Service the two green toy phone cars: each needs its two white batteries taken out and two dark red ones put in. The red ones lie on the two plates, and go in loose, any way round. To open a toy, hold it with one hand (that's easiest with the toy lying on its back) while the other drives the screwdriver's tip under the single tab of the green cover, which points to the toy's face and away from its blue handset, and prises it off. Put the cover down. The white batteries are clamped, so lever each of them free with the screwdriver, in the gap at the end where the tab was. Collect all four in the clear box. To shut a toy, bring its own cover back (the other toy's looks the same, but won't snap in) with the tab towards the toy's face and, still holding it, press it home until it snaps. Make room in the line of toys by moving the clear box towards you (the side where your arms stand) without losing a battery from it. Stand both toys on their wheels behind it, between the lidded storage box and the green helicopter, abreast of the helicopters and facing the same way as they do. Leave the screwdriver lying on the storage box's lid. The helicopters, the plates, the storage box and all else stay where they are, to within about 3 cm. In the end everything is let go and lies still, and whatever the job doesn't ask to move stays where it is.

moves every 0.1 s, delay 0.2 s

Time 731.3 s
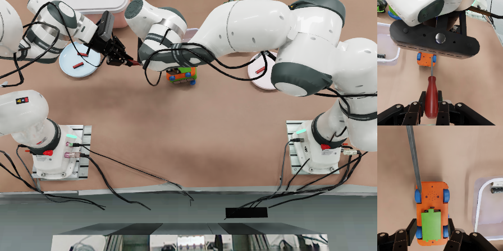C574 R487734382531595502499498600054e562620328 L441719379565574483503475403024e380589303

R501512496497499503500
R500509496497499504500
R499507495497499504500
R499505495497499504500
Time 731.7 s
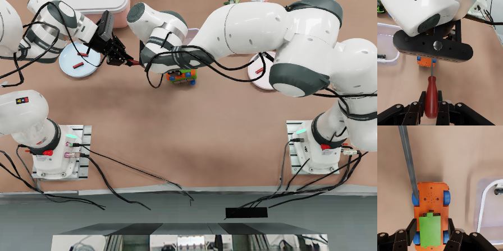C574 R488737382531595502498498600054e562621328 L441719379565574483503475403024e380589303

R499504495497500503500
R499504495497500503460
R499504495497500503460
R500504495497500503460
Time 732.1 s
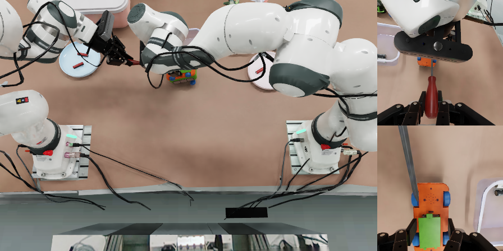C574 R488737382531595502498498600054e562621328 L441719379565574483503475403024e380589303

R501502497498500502462
R501501497499500502465
R501502498500500501465
R501502498500500501465
